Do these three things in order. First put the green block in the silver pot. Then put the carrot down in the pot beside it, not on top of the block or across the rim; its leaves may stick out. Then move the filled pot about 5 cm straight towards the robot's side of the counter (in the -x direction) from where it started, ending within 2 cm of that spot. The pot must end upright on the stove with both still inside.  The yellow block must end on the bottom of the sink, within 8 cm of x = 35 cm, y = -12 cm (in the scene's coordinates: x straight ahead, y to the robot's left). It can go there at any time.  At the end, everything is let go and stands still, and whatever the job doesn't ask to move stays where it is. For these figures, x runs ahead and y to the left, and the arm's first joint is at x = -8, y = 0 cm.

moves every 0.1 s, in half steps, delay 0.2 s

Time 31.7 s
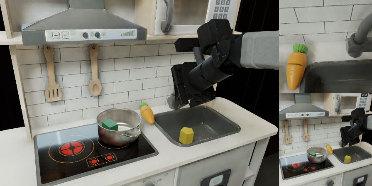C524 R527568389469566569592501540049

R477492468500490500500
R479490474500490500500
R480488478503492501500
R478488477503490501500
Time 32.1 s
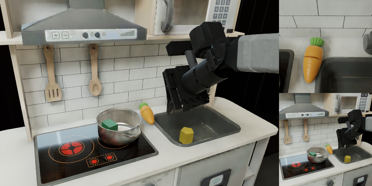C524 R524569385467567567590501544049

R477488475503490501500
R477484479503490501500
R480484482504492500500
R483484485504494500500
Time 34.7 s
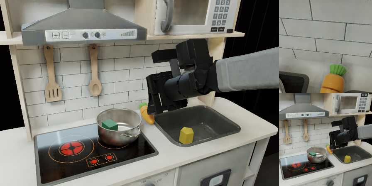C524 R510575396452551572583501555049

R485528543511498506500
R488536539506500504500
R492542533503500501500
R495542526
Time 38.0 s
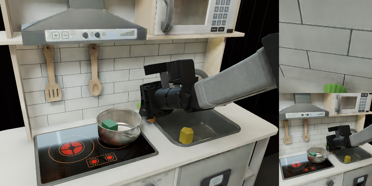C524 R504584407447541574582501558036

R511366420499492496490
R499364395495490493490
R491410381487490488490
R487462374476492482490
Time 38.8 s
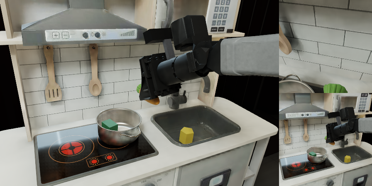C524 R502562385446552566578501563035

R503480428487504490490
R499470432493502494490
R502472441494504496490
R506478455497504497490
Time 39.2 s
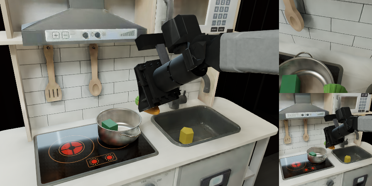C524 R502564378450561562578501563035

R507480463497504497490
R506482465497504497490
R503478464
R500476463497502499490
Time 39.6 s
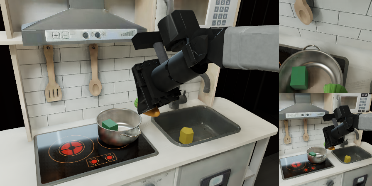C524 R502563373452564560578500562035

R500474463
R501474465
R503476471
R506478476
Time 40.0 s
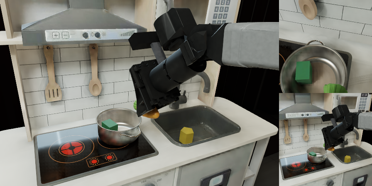C524 R501563370453566559578500562035

R505480481
R504482483
R504482483
R504482483
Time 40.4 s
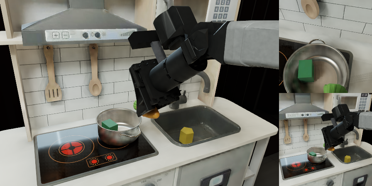C524 R501562369454566559579500562035

R502484484
R502490488
R502502495
R502510499
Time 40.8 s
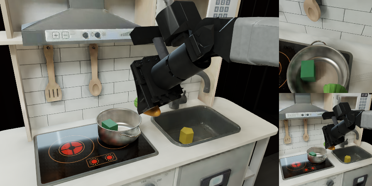C524 R502559367453564560579501561035

R502510499
R500510500
R500510500
R500508500
R500508500
R500508500
R500508500
R500508500
R500508500
R500508500
R500508500
R500506500
R499504503
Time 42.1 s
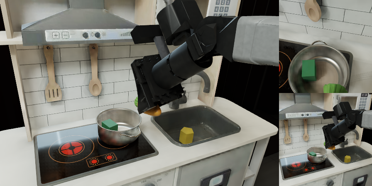C524 R502559367453565560579501561035

hold
hold
hold
hold
hold
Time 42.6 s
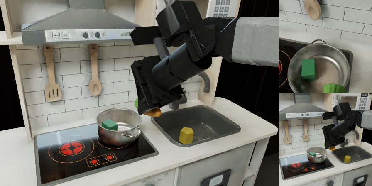C524 R502560367453565560579501561035

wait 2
R487500516507494506490
R476502531514490514490
R460504550524486523490
R449502566533482530490
R440490576540478536490
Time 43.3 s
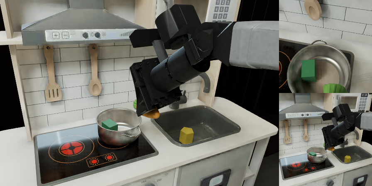C524 R501562368452564560579501562035

R435476580546476540490
R434468578549474543490
R434464573552474544490
R443476562542476531490
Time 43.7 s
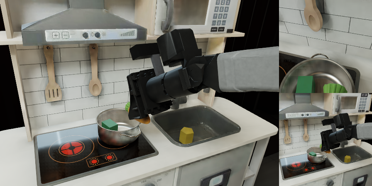C524 R495568377441551563574504567035

R453484549532480520490
R466474533524484512490
R480482519515488505490
R488488513511492500490
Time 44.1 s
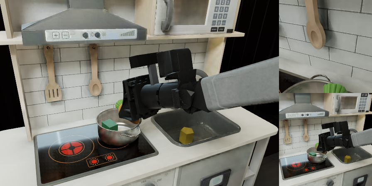C524 R488572385431536563568505573035

R490496513507494497490
R492498512505494496490
R491496510505494496490
R492502507502494495490
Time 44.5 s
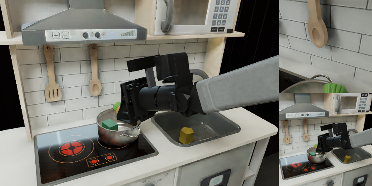C524 R487574385430536561567504574035

R493508505500494494490
R495514504497496493490
R496518501494496491490
R498518501494496491490
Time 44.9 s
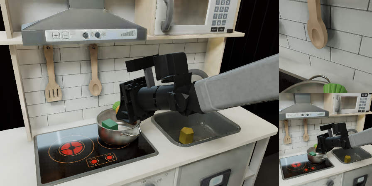C524 R487574386430536561566502575035

R502518499494498491490
R502518499494498491490
R501518497494498491490
R501518497494498491490
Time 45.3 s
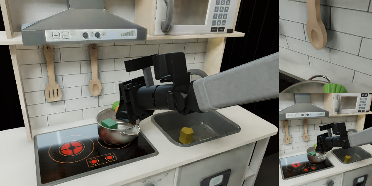C524 R487574387430537561566501575035

R501518497494496491490
R500516496493496494490
R502516495494498496514
R504516494494500496509
R504514494495500498508
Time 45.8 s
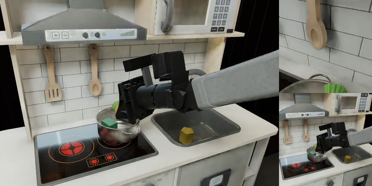C524 R487575388430538561566500575035

R502512495495500498495
R502512495
R502512495
R502512495
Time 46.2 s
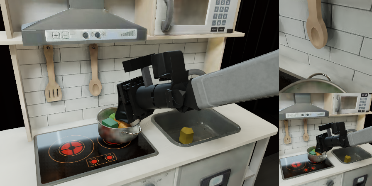C524 R487575387430539560565499576041

R502512495
R502512495
R502512495
R502512495
R502512495
R502512495
R502512495
R502512495
R502490495499500503500
R502470495500500504500
R508442488507500512500
R514414481512500519500
R520404470514502518500
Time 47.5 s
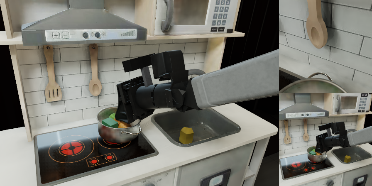C524 R487575387431540560565500576042

R529394469515506516500
R529392471509510505500
R530394473503514497500
R530402473497518488496
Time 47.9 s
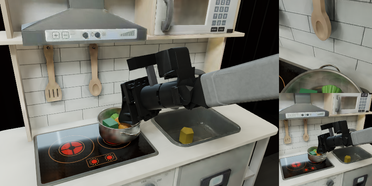C524 R490573381431544558566504575042

R530400477499520487500
R521406483506516493500
R520412486507516495500
R520416492509516494500
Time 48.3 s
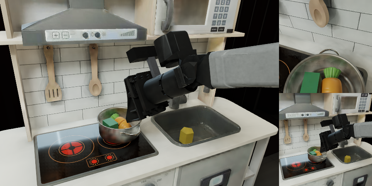C524 R495570375441560554571506570037

R514412497509516496500
R508414503515514500500
R505422507516512502500
R503432507513512501500
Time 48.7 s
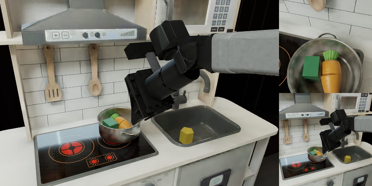C524 R499568371450569552575505566037

R501428508513510501500
R497428514514510503500
R492434518517508506500
R490442523519506510500
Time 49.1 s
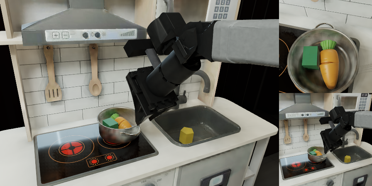C524 R502566367457576549578503563037

R485444527522504511500
R482440531525504514500
R479436534527504515500
R477432535528504517500
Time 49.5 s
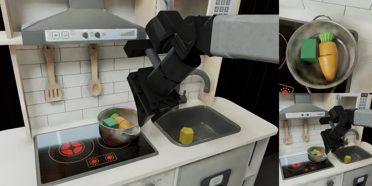C524 R503567365460579547579503562037

R477434535528502517500
R478442532526502516500
R482452526523500515500
R485460521518500512500
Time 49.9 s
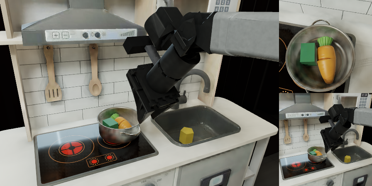C524 R502565367460577550580501561037

R489468515514500509500
R491482510509500505500
R496496506
R498502501
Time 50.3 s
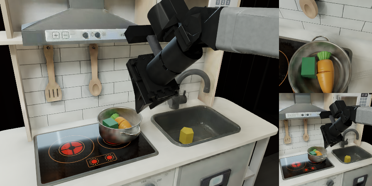C524 R501559369457570556580500560037

R500504500
R501506497
R501506497
R501506497
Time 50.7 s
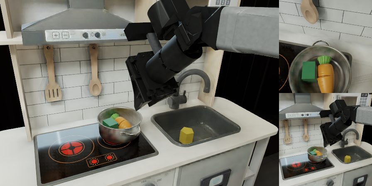C524 R500559370456569558580500560037

R502506499
R501504497
R501506497
R501504497
R502504499
R502504499
R502504499
R502504499
R498512518503502503496
R495518536509506507500
R493528563518510512500
R490542584521514515500
R493542585521516515500
R491544585521516515500
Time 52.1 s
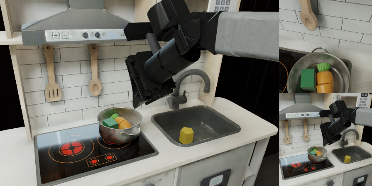C524 R499559374454564561580500559032

R489546575521514515500
R490542562518512512500
R494546550507510508500
R497544540501508502500
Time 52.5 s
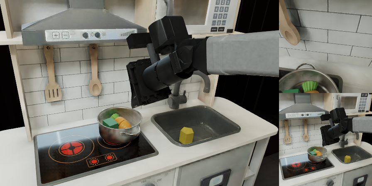C524 R497565383455556570584500554032

R502546532496506500500
R505544524492506497500
R504536520495504498500
R503530518495504498500
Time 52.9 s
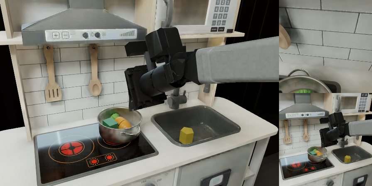C524 R496571388456555571585500552032

R503526518
R503526518495504498500
R504528516495504498500
R504524516
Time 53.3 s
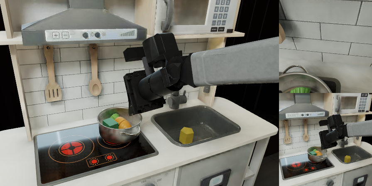C524 R496573388457557570585500552032

R507520512
R507516512
R507514512
R507514512
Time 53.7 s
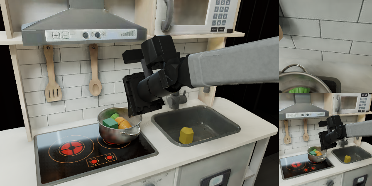C524 R496575389458558569585500552032

R507514512
R506514510
R503508507
R500500504501500502468
R497496503501500502468
R496496501501500502481
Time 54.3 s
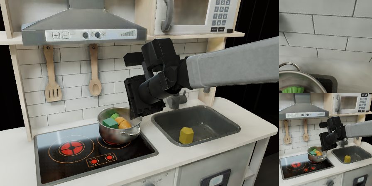C524 R497577390459560569586500551020

R496498501501498502494
R498498501501498502494
R498498501501498502494
hold
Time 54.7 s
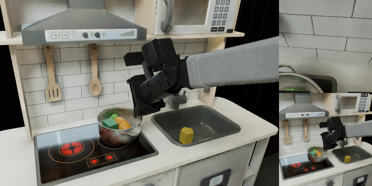C524 R497577390459559569586501550007

R498498501
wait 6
R502500484
R508500471
R515500455
R521498444
R521500449
R517500450
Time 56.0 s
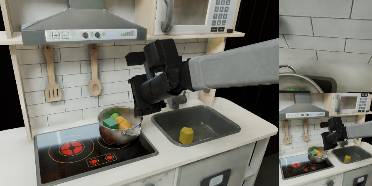C524 R498576389458558570586501550006

R515502451
R513504447
R513502452
R513504456496500495494
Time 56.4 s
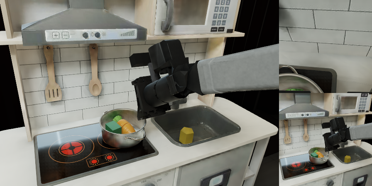C524 R499576385458557570586502551006

R515506457496502495494
R516508455496502495494
R518508454495502493494
R517508461495502493495
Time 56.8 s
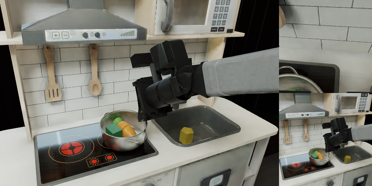C524 R500575382457557570586502551006

R515508468495502493495
R516510470495504493495
R516510470495504493495
R516510470495502493495
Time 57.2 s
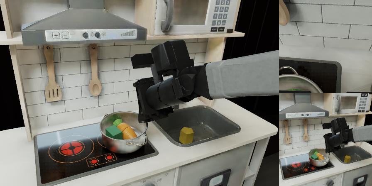C524 R500575381456556570586502552006

R517510472495502493495
R514510475495502493495
R512512482495502493495
R509514490495502493495
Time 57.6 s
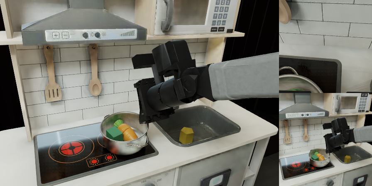C524 R501574379457556571586502551006

R508514493496500495495
R506514493496500495495
R504512494
R503510497
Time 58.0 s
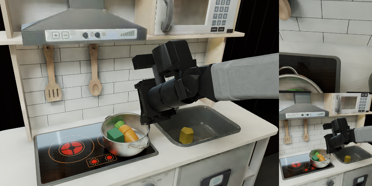C524 R501574378458557571586501550006

R503508497
R501508497
R499506498
R499506498
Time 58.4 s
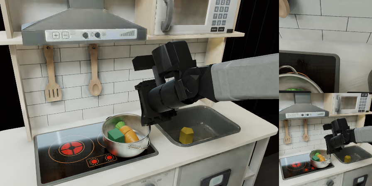C524 R502575377459558570587501550006

R499504498
R500504500
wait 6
R500502500500498500524
R500504500500498500524
R498502501500500500522
R494490507
R490482513505500507500
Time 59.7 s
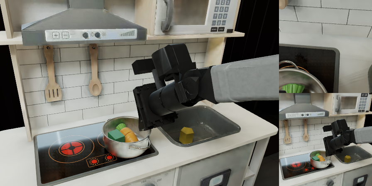C524 R503578375461562568586499551031

R490482513505500507500
R490482513505500507500
R490458513505502507500
R490434513505502507500
R499402486501498504500
